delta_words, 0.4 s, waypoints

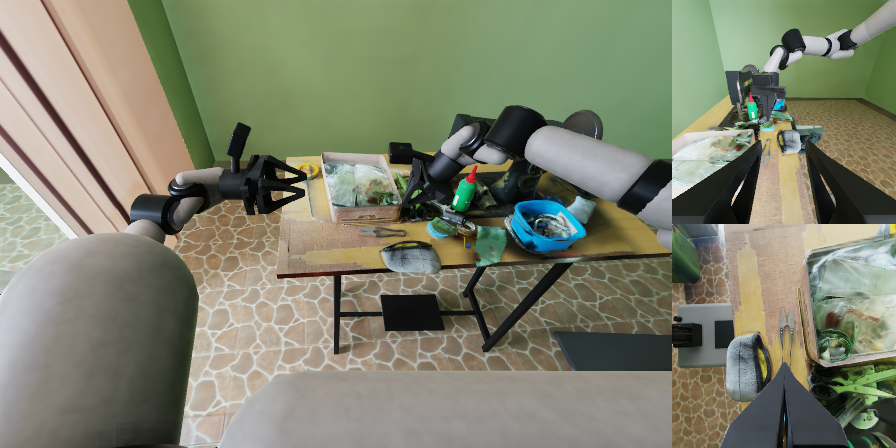R 153 423 472, -48 88 2, 5 0 100, 0. L -64 338 427, 100 0 0, 0 -1 -100, 45. Base. Camera 527, 0 72 70, 100 0 0

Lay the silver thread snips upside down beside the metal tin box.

R right 5 down 10 away 3 tipright 6 open 32 L up 1 tipaway 0 open 1 B500500500
